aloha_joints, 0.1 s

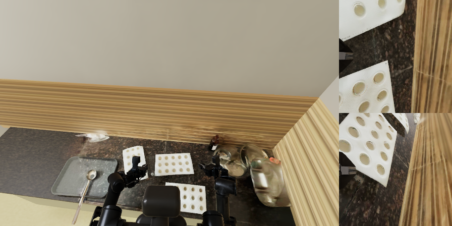R joints 1 -17 -15 -125 0 68 65, 446 -246 93, 57 67 -48, 61 -73 -30, 0. L joints 2 24 3 -135 75 73 40, 425 162 87, 72 -30 -63, -23 -95 19, 0. Camera -83 -54 1203, 70 4 -72, 5 -100 -1
[0.036, 0.413, 0.056, -2.353, 1.316, 1.283, 0.693, 0.00, 0.011, -0.298, -0.269, -2.181, 0.008, 1.179, 1.128, 0.00]

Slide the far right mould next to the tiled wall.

[-0.019, 0.393, -0.073, -2.289, 1.247, 1.216, 0.697, 0.00, -0.035, -0.267, -0.208, -2.118, 0.024, 1.149, 1.087, 0.00]
